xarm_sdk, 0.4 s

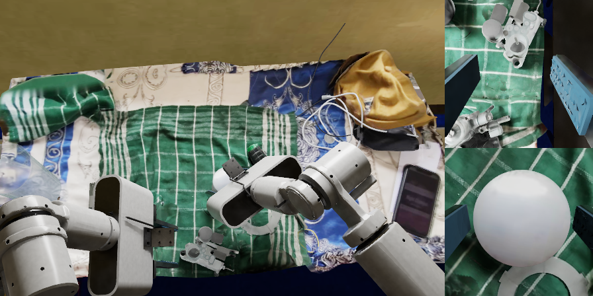R 525 -82 51, 35 24 -91, 57 -82 0, 78. L 391 32 134, 1 -43 -90, -100 0 -1, 53. Camera 286 -10 865, 36 -7 -93, -5 -100 6
right.set_servo_cartesian([525.1, -81.7, 51.2, 179.7, -25.1, 34.9])
right.set_gripper_position(708)
left.set_servo_cartesian([391.1, 31.8, 133.8, -179.2, -25.5, -90.4])
left.set_gripper_position(477)

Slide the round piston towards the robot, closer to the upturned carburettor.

right.set_servo_cartesian([526.4, -81.7, 49.3, 179.5, -25.1, 35.5])
right.set_gripper_position(240)
left.set_servo_cartesian([391.1, 32.1, 133.6, -179.2, -25.5, -90.4])
left.set_gripper_position(480)
